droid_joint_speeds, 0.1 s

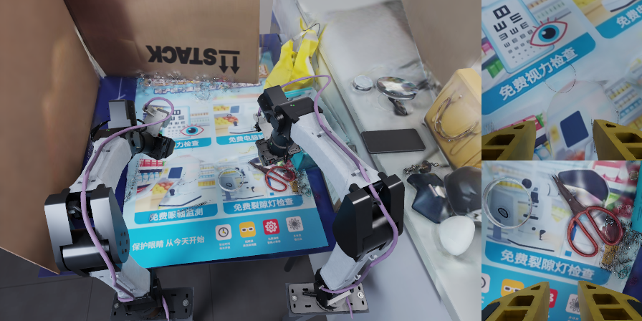R joints 21 97 90 -70 0 1, 335 -99 173, 22 9 -97, 35 -94 -1, 20. L joints 6 93 70 -32 21 26, 419 217 148, 57 -30 -76, -46 -89 1, 41. Camera -114 12 837, 56 -3 -83, -4 -100 1

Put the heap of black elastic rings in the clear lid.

[-0.18, -0.26, -0.04, -0.04, 0.18, 0.48, 0.80, -0.22, 0.11, 0.04, 0.10, 0.07, 0.05, 0.55]
